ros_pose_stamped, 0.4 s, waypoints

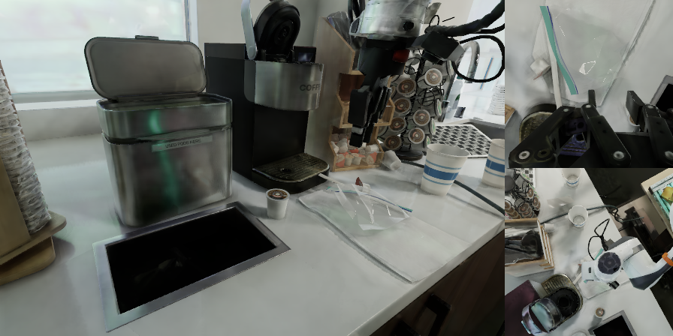R 533 46 172, 4 4 -100, -27 96 3, 41. Camera 252 482 318, 75 -52 -41, -56 -83 4
pose: {position: {x: 0.5330, y: 0.0455, z: 0.1717}, orientation: {x: -0.138, y: 0.990, z: 0.017, w: 0.022}}
gripper: {position: 0.0409}

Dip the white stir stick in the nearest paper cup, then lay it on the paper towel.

pose: {position: {x: 0.5880, y: 0.0042, z: 0.1385}, orientation: {x: -0.181, y: 0.981, z: 0.015, w: 0.066}}
gripper: {position: 0.0338}
